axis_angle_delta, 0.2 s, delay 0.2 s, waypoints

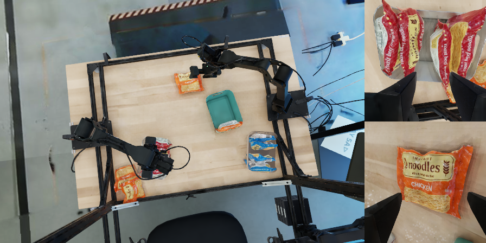R 209 -69 71, -7 52 -85, 6 -85 -53, 80. L -161 215 161, 1 5 -100, -97 23 0, 40. Camera -209 74 1448, 15 -2 -99, -15 -99 0

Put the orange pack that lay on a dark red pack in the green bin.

right position: 0.3 0.9 -3.1; rotation: -0.63 -0.28 -0.73 0.2; gripper: 8.0
left position: 0.0 -0.1 0.0; rotation: -0.21 0.86 0.47 0.8; gripper: 4.0
